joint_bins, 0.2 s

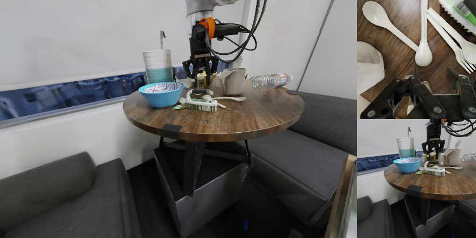R joints 7 3 9 -114 -4 114 36, 537 140 59, -4 -5 -100, 31 95 -6, 52. Camera 184 489 168, 74 -47 -47, -57 -82 -7

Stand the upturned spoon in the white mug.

128 130 128 122 128 137 128 151
